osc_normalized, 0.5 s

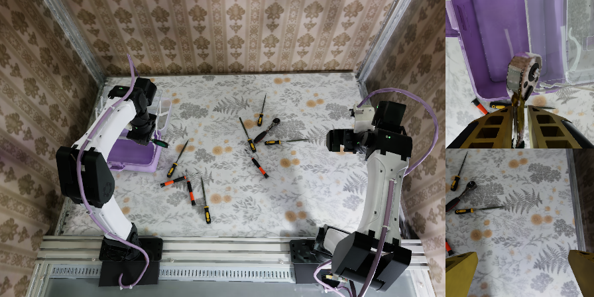R 281 -370 226, 57 -1 -82, 0 -100 1, 93. L 341 273 146, 9 16 -98, 98 -21 5, 12. Camera -150 -38 954, 48 5 -87, 2 -100 -5

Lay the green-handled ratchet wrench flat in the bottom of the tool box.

[0.000, 0.000, 0.000, 0.000, 0.000, 0.000, -1.00, -0.063, 0.378, -0.004, -0.002, -0.037, 0.153, 1.00]
